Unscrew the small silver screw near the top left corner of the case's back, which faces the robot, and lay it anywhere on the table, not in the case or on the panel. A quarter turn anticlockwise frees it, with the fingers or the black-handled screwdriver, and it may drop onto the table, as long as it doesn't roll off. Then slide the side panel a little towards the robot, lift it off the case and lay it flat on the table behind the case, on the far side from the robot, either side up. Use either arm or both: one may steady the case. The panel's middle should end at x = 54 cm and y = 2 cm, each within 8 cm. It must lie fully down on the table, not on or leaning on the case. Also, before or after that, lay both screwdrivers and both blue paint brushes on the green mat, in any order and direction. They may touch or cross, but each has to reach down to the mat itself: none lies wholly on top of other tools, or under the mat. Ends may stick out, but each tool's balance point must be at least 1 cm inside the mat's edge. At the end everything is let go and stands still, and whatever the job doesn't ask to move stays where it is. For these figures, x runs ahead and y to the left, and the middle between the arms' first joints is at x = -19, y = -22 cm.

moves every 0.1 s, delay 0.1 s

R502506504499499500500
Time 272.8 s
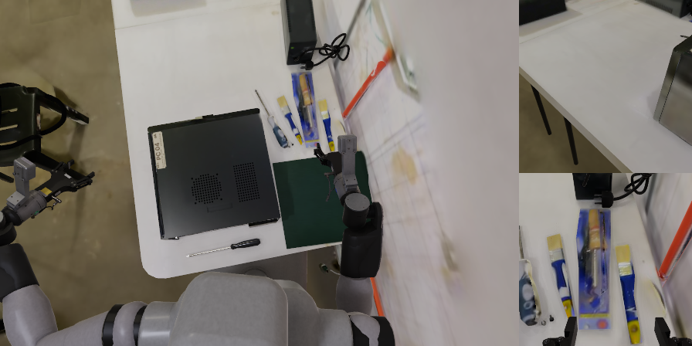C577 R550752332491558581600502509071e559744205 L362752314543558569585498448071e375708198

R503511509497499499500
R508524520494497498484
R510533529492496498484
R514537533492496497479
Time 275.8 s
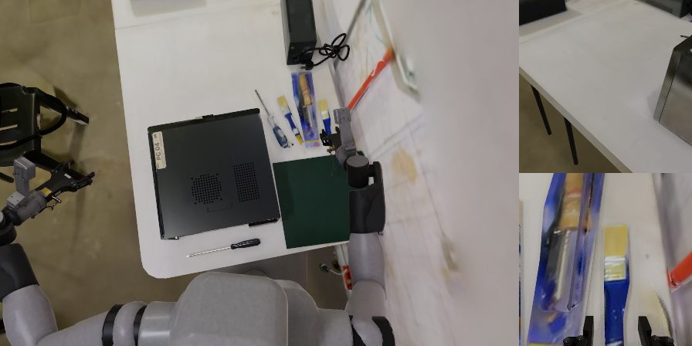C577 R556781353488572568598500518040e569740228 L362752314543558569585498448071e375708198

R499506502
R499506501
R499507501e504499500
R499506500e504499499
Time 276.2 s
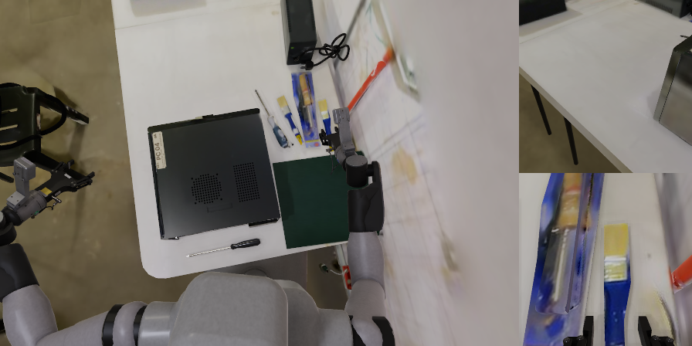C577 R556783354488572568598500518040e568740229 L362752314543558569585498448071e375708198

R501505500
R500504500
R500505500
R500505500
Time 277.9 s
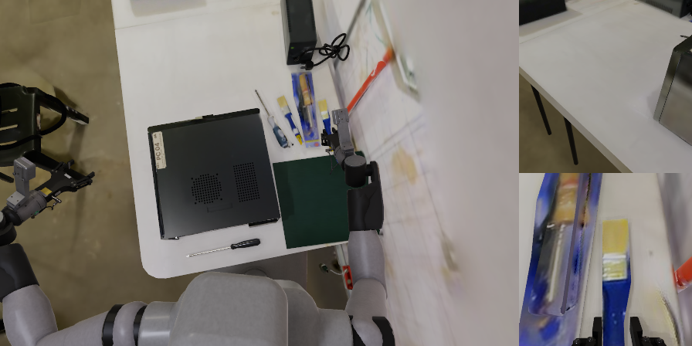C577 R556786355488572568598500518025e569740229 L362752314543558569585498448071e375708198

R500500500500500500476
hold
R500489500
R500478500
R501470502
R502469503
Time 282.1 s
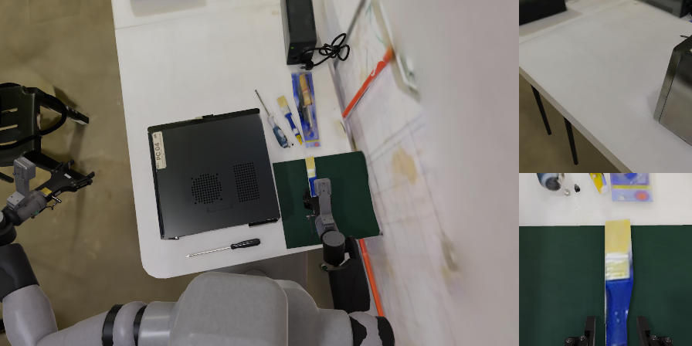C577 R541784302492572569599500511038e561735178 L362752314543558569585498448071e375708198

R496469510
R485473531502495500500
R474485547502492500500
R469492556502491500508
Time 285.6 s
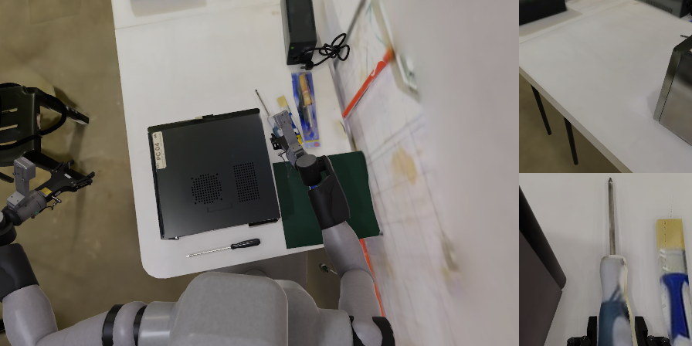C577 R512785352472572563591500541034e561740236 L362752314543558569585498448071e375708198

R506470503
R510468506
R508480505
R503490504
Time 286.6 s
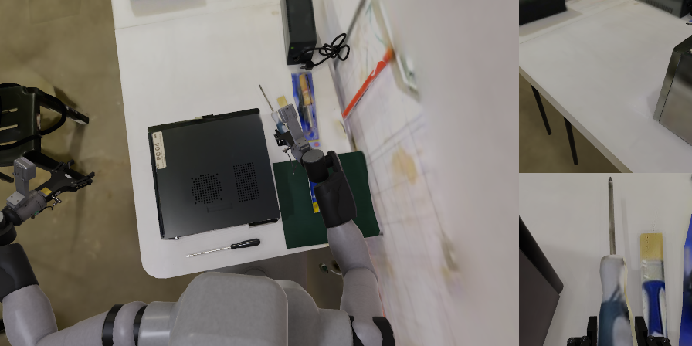C577 R515775352472572563591500541034e563740237 L362752314543558569585498448071e375708198

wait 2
R505500493501501500490
R511501485501502500490
R524505466499504500490
R533505453499506500490
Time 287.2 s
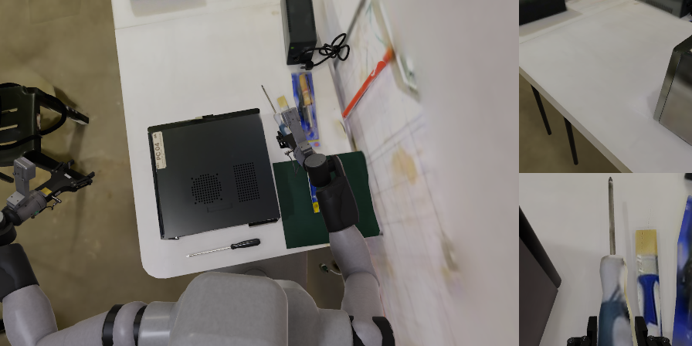C577 R518774348473571565592500539034e565740231 L362752314543558569585498448071e375708198

R538507445499507499490
R539508442498507500490
R540508441498507500490
R541507441499507499490
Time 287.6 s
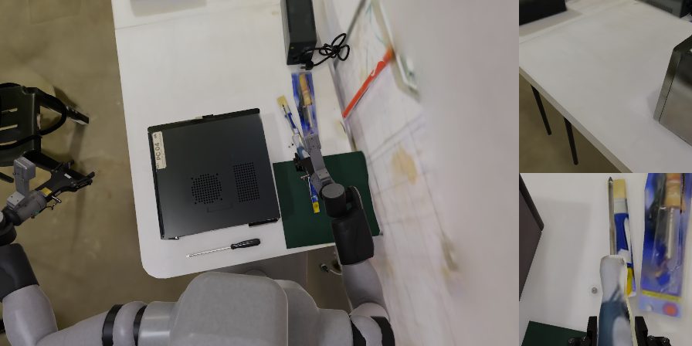C577 R533774328479571567595501530034e571740209 L362752314543558569585498448071e375708198

R539507440499507499490e518475432
R540508440498507499490e516468433
R540509440497507499490
R539509441498507500490
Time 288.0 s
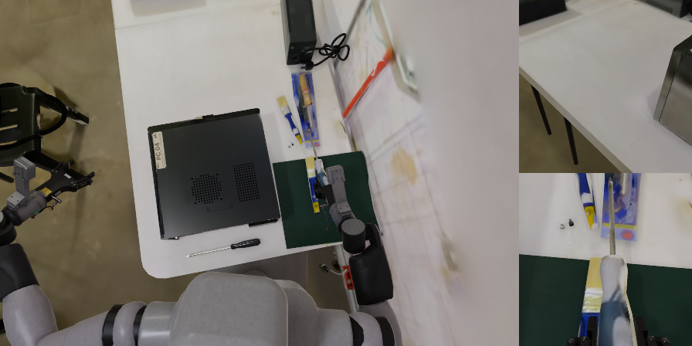C577 R549774307486571569598500520034e576731183 L362752314543558569585498448071e375708198

R528518455498505500490
R519527467497503499490
R509527482498502499490
R504525491
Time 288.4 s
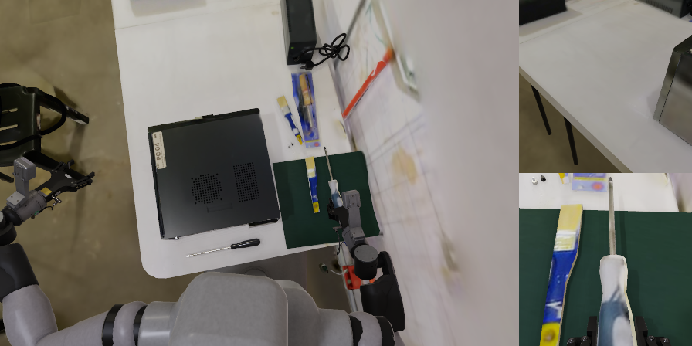C577 R559780292490571570599500515034e576720168 L362752314543558569585498448071e375708198

R500515496498500501514
R500506499499500500514
R500501500500500500512
R500502499
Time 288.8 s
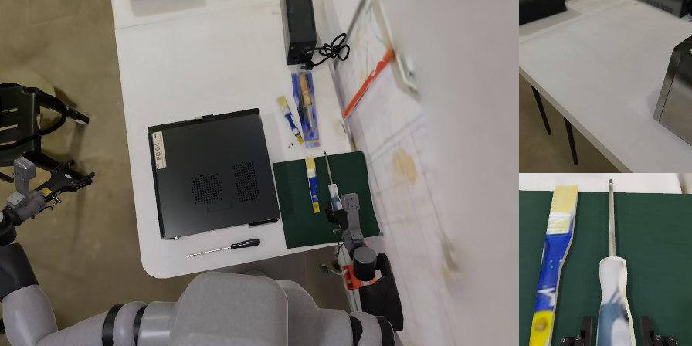C577 R560785291490572569599500514046e576720167 L362752314543558569585498448071e375708198

R500502499
R500502499
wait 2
R500495499
R500490499
R498478505
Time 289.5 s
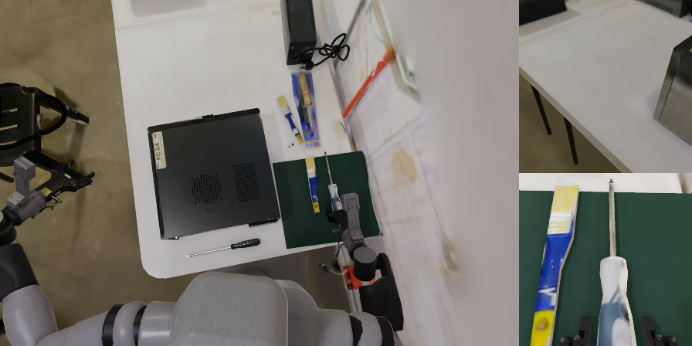C577 R559783291490572569599501514047e576721168 L362752314543558569585498448071e375708198

R495469510
R486474533502498499500
R478486550502496499500
R472493559502495500500
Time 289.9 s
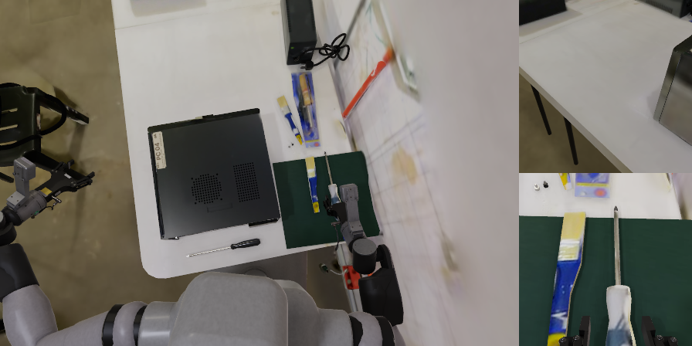C577 R556776298489573567599500515047e576725175 L362752314543558569585498448071e375708198

R472493561502495501500
R472494561502495501500
R472494561502496500500
R472495561502496500500
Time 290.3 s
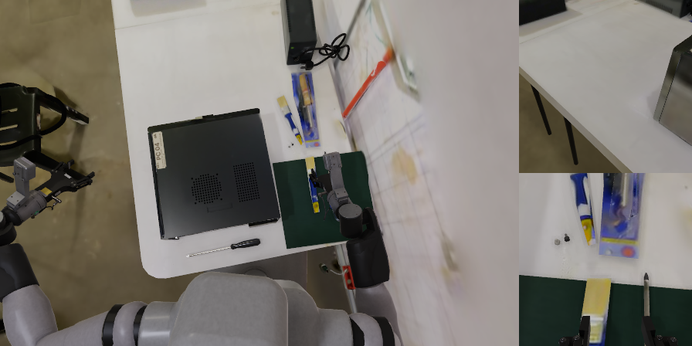C577 R545776321484573567597501522047e575737200 L362752314543558569585498448071e375708198

R471495560502496500500
R472496559501496500500
R470495559501495500500e491494563
R472495559501495500500e490488562
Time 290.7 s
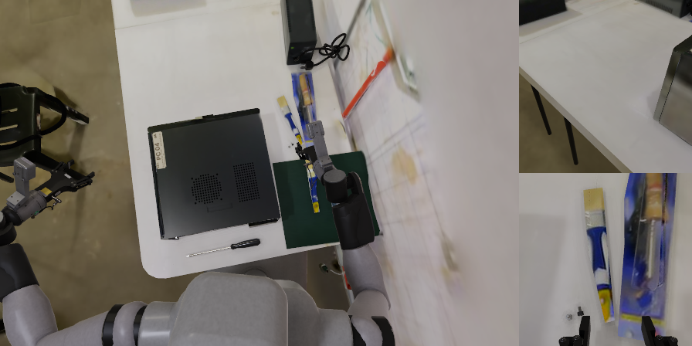C577 R533776344480572566596501528047e570740224 L362752314543558569585498448071e375708198

R473495559501496500500
R473495556501496500500
R473495553501496500500
R482496539
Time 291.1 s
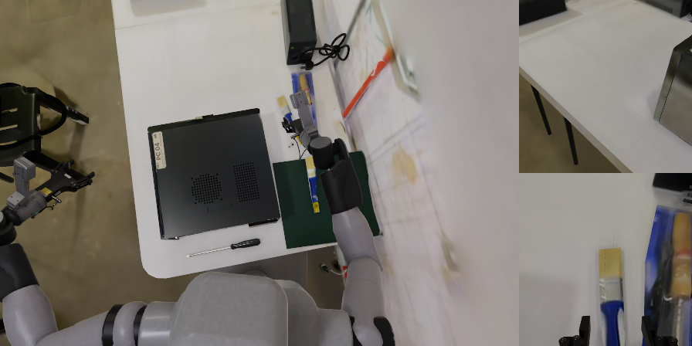C577 R522776366476572565594501534047e564735246 L362752314543558569585498448071e375708198

R488496525500498499500
R494498511
R498497504
hold
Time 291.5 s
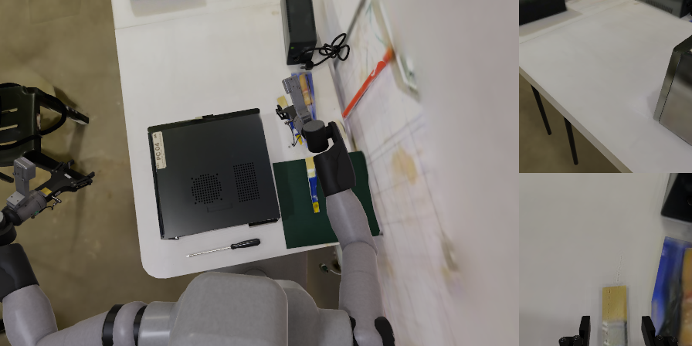C577 R518775375475572565593500536047e560730256 L362752314543558569585498448071e375708198

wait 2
R498508506500501500500
R496516511
R496519510500502500500
R497518509
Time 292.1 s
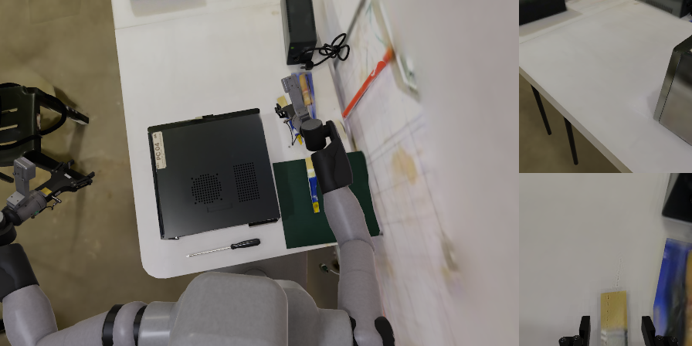C577 R518779378476572565594500535047e558729258 L362752314543558569585498448071e375708198

R498517505
R499516502
R499509500500500500460
R499503499500500500460
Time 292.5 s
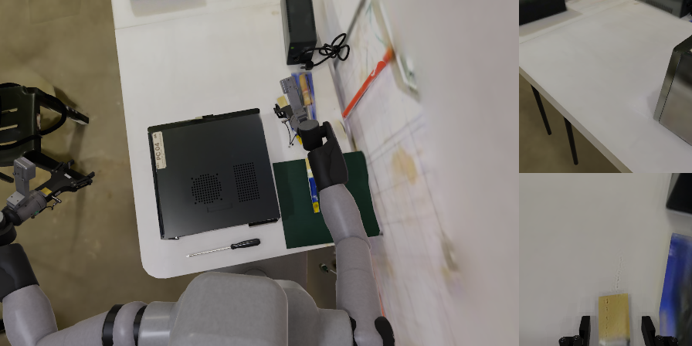C577 R517785379477572565594500534040e555728259 L362752314543558569585498448071e375708198

R499500500500500500467
R499501500500500500473
R499501500500500500473
R499500500500500500473
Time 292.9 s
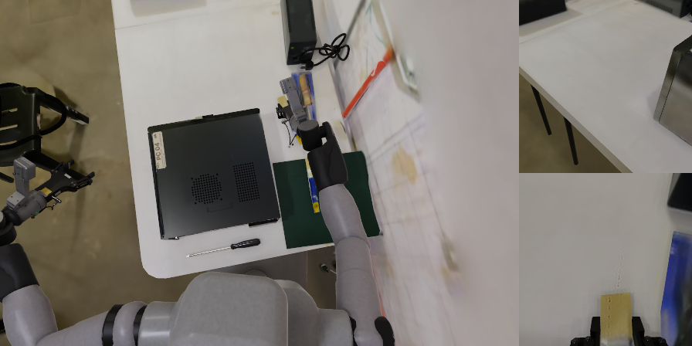C577 R517786379477572565594500534028e555728259 L362752314543558569585498448071e375708198

R500489500
R500478500
R501471501
R502471501
R502482502
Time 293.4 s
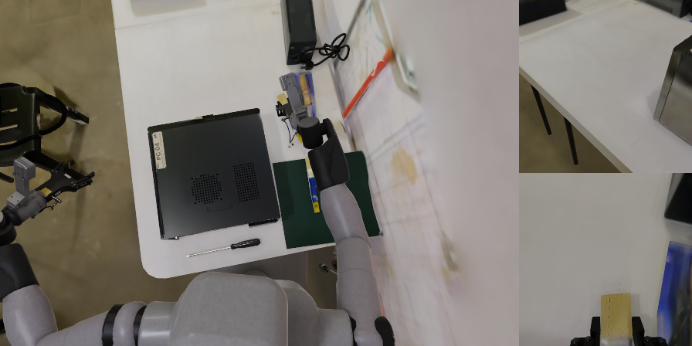C577 R517778379477573565594500534028e556728259 L362752314543558569585498448071e375708198

R501493503
R502499501
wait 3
R502499492
R503500483500502500490
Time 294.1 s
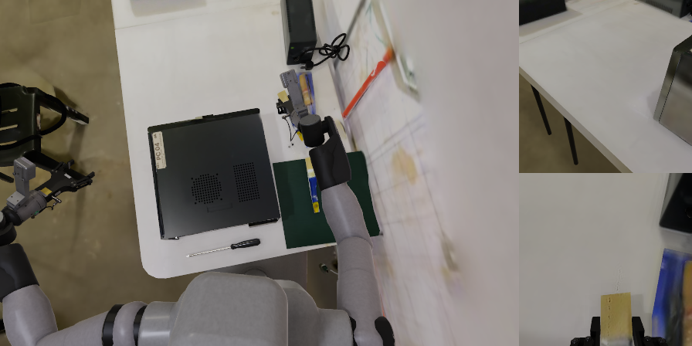C577 R517774379477572565594500534028e557729258 L362752314543558569585498448071e375708198

R505505462499504500490
R506506446499505501490
R507507436499505501490
R507508432499506501490
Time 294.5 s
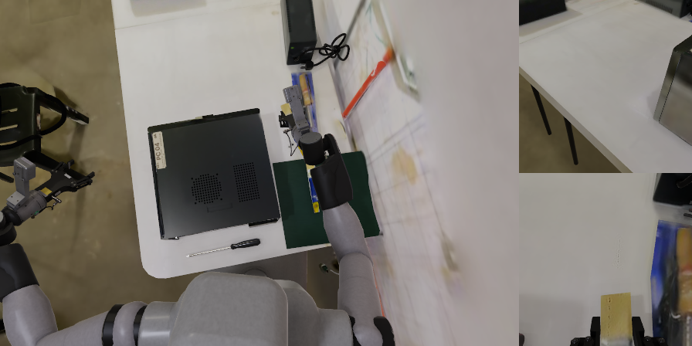C577 R520774361482572567596499527028e559738241 L362752314543558569585498448071e375708198

R507508432499506501490
R506509431499506501490
R506508433499505501490
R505509434498505501490e504500436
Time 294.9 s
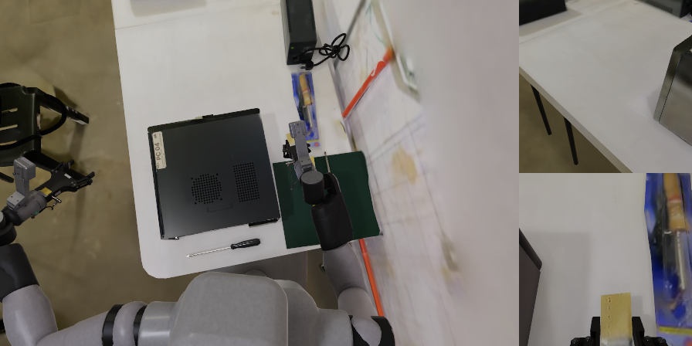C577 R523774338487571569598500519028e559744220 L362752314543558569585498448071e375708198

R505517452498504500490
R502526469499502500490
R501526484
R501525491
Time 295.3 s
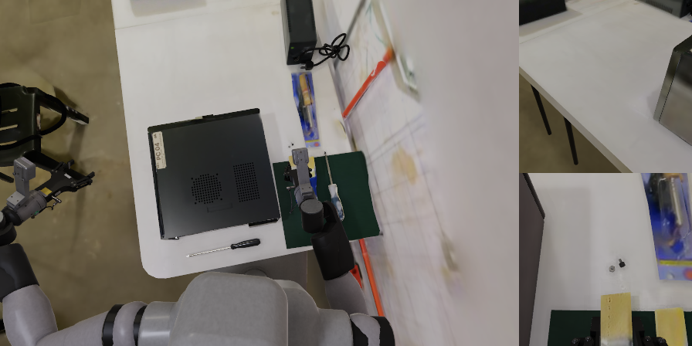C577 R525780323490571570599500514028e561743203 L362752314543558569585498448071e375708198

R500515496499500499516
R500507497499500499516
R499502498499500500513
R499502498e504499501
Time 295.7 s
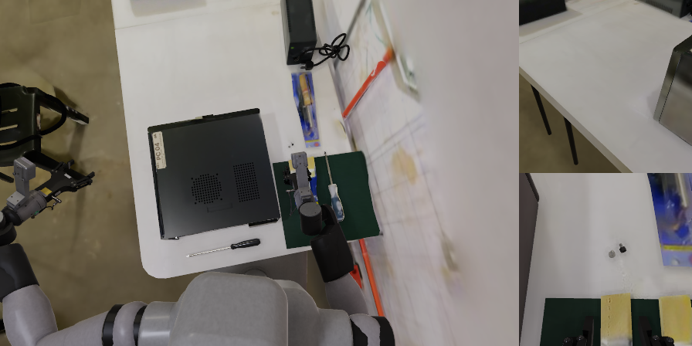C577 R525785321491572569599500514042e561743202 L362752314543558569585498448071e375708198

R499501499e505499501
hold
hold
hold
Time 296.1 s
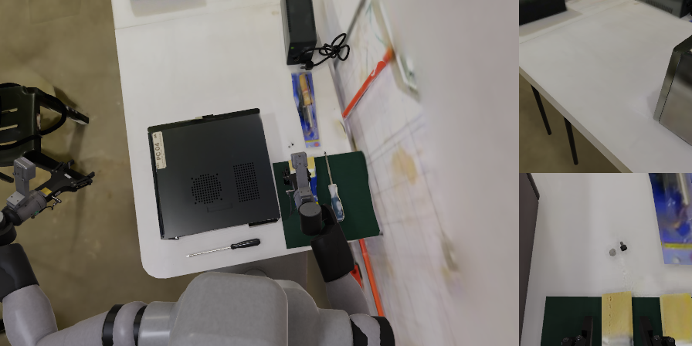C577 R525785321491572569599500514043e562743202 L362752314543558569585498448071e375708197

R499496500 L506502493500502500500
R499491501 L512504486501503500500
R499478504 L524509470501506499492
R500468507 L534512458501509499492e513494465
R499460511 L538515451501510499488e514488460
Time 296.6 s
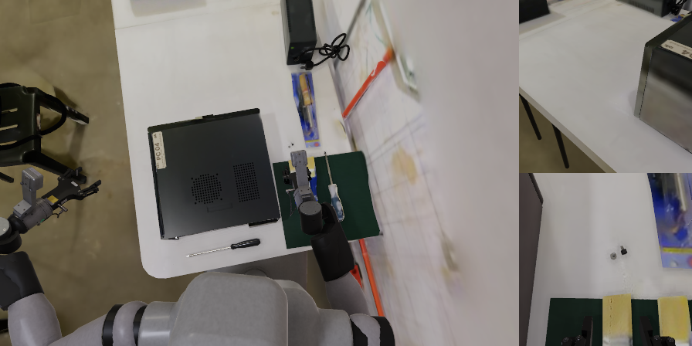C577 R525780321491573568599500514043e561743204 L370754306548557567581499442066e378708191

R498459514 L540516447501510500492
R498468512e498502519 L541516447501510499489
R499478509e503500515 L541515448501510499493e516481466
R501490504 L541515449501510499489e512474469
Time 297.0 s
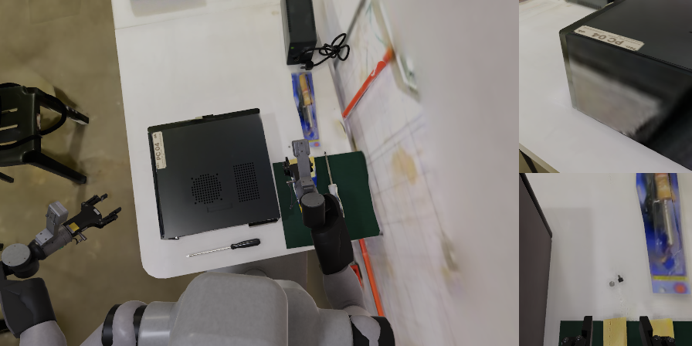C577 R524767325490573568599500514043e558745210 L386759286558554560572501430053e386705176

R500496502 L543517446500511499492
L545516449500510499490
L547515453501510498493e514480479
Re512497504 L552515459501510498491e510480484
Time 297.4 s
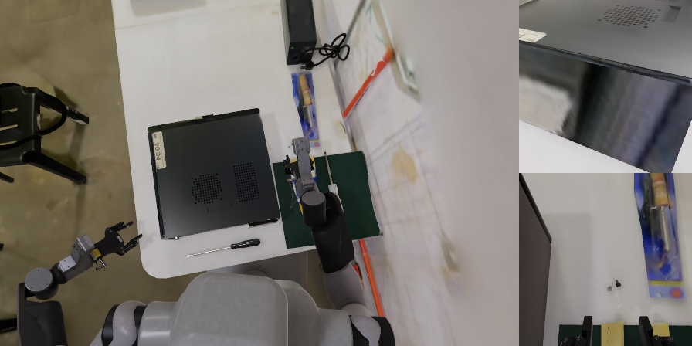C577 R524765326491572569599500514043e559745211 L404765267568552552560503420040e392698166

Re515497505 L554517461500510499494
R502499501 L559514471501510498494
L561513478501509498500
L565511490502508498500
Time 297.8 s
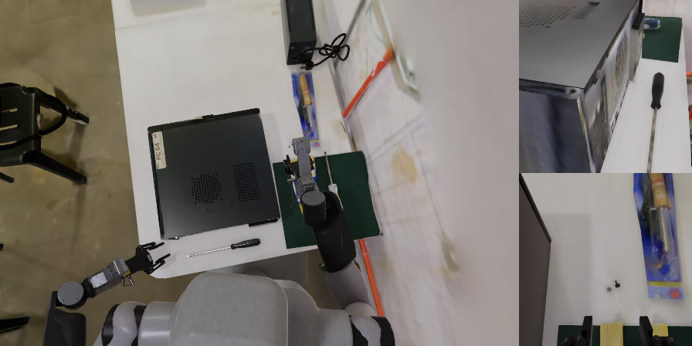C577 R524765326491572569599500514043e562744213 L429773251576551541546503411031e398695160

Re515496505 L566510500502507498500
Re518495506 L564508506502506498500
R502500501 L562508507502506498500
L546504506502504498500
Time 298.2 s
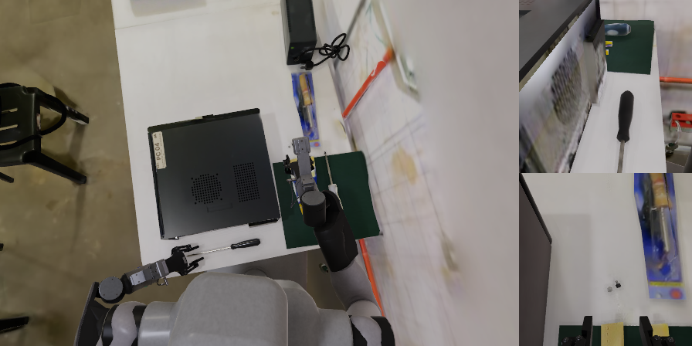C577 R524765326491572569599500514043e565743214 L452777251579550535538504408031e402700160

L530501505502502498500
Re514495504 L514501503
Re514495504 L505499502
R502500500
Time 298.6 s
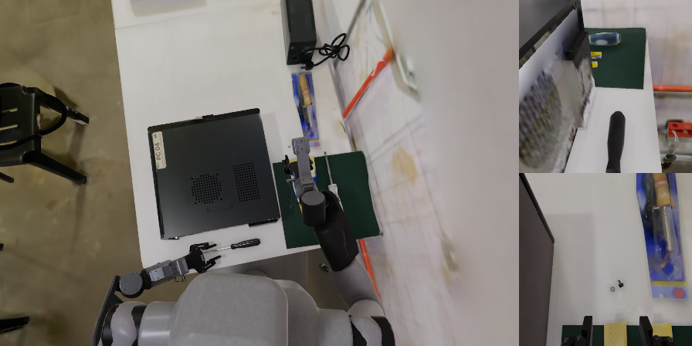C577 R524765326490572569599500514043e567742214 L462778252581548533535505406031e404705161

hold
hold
L500502501
L500505501
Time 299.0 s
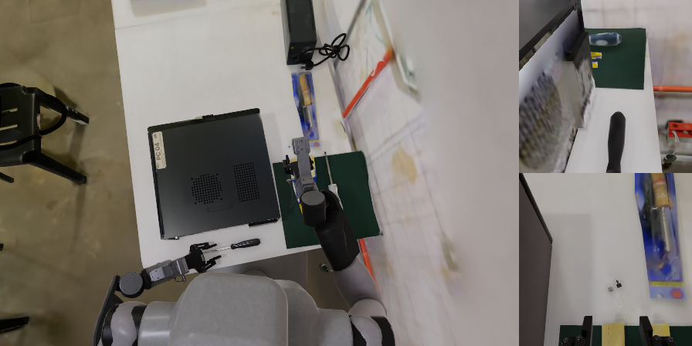C577 R524765326490572569599500514043e568742215 L462778253581548533535506407031e404705161

L500507501
L500504501
L501504500
L501506500
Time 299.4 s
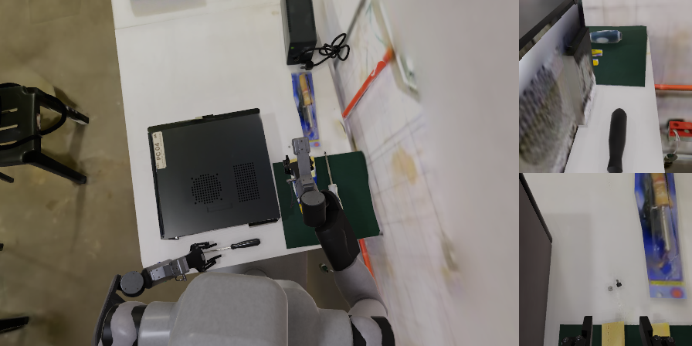C577 R524765326491572568599500514043e568742215 L462780253581548533535506407031e404706162

L500507500
L500504501
L500504501
L500506500
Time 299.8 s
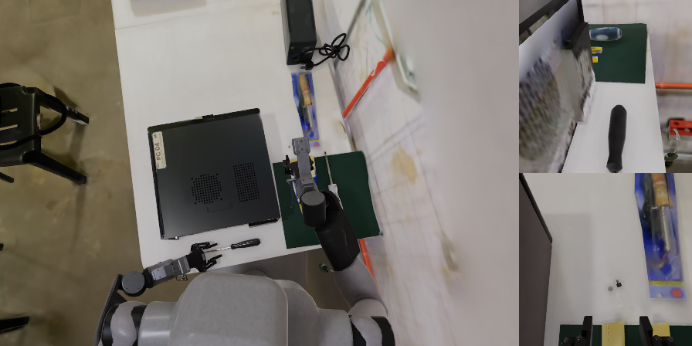C577 R524765326490572568599500514043e568742215 L462782253581548533535506407031e405708162

L500507500
L500506500
L500505501
L500505501
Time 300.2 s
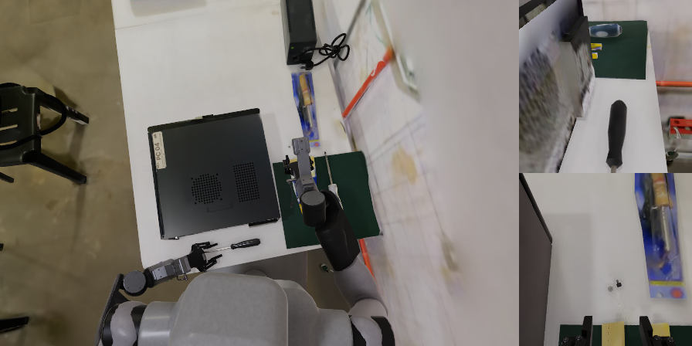C577 R524765326490572569599500514043e568742215 L462785253581548533535506407031e405709163

L500505500
L500505500
L500505500
L500500500
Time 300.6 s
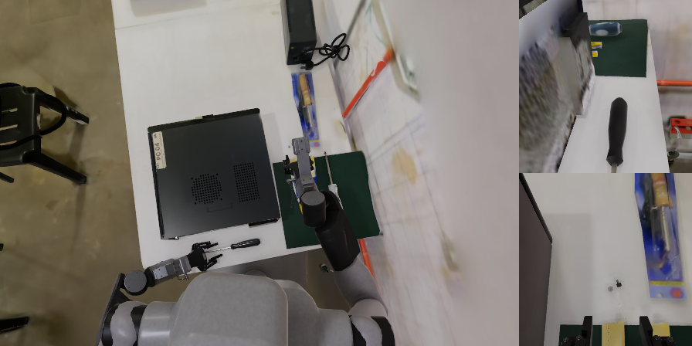C577 R524765326490572569599500514043e568742215 L463786254581548534535506407031e405710164

L500500500500500500500
hold
hold
hold
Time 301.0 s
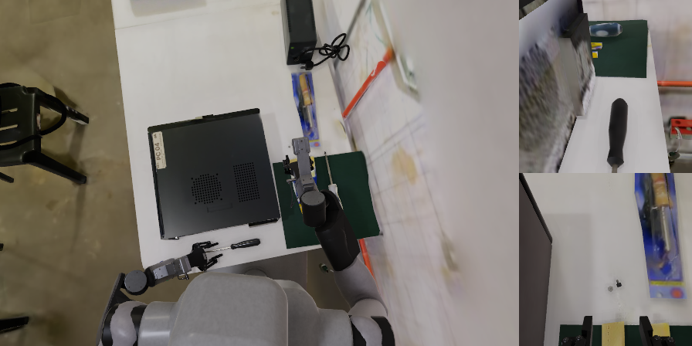C577 R524765326490572569599500514043e568742215 L463786254581548534535506407031e405710164

L500502500499500500479
L500503500499501500479
L500503500499501500479
L500501500500500500490
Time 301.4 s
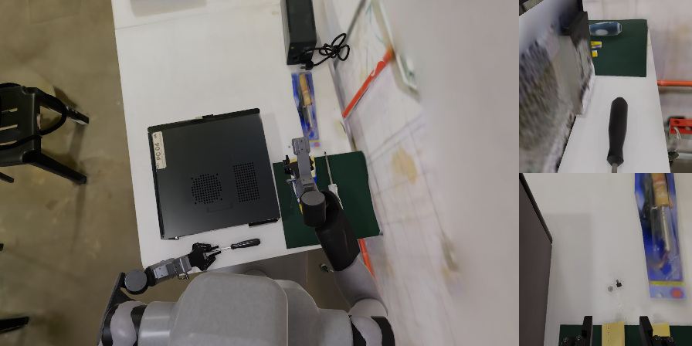C577 R524765326490572569599500514043e568742215 L463786254581548533535505406008e405711164

hold
hold
hold
L500488499
L500475499
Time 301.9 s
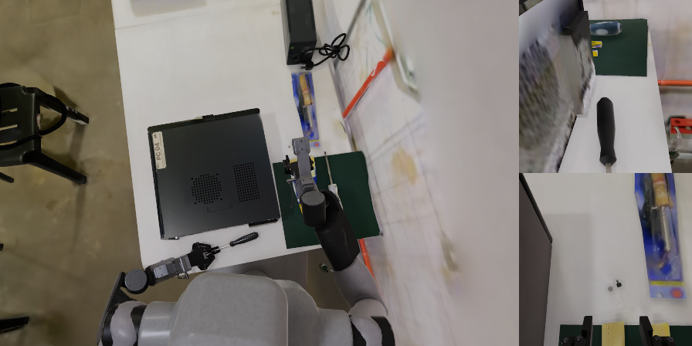C577 R524765326490572569599500514043e568742215 L463786254581548533535505406005e405710164

L500480500
L500493499
hold
hold
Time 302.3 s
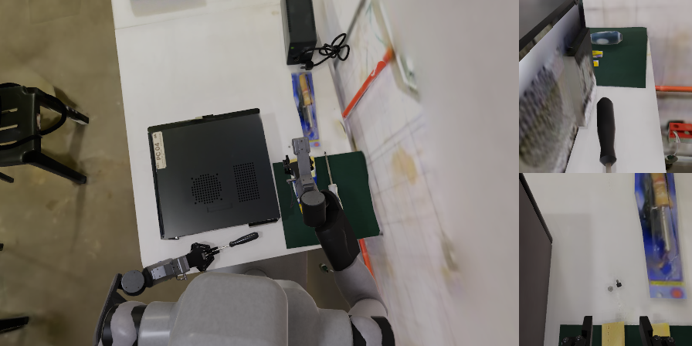C577 R524765326490572569599500514043e568742215 L463780254581548533535505406005e404707162

hold
L508499502499501500496
L517499503
L538496507499502499496
L553494510498502499496
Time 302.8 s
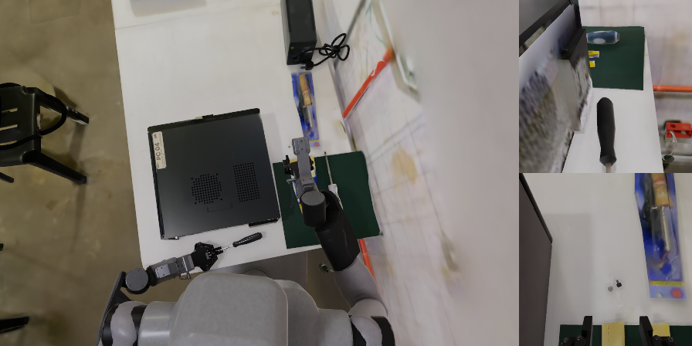C577 R524765326490572569599500514043e568742215 L467781254581549531534503406006e405709163

L563492513499502498496
L566493514499502497496
L568494513500501497496
L568496513
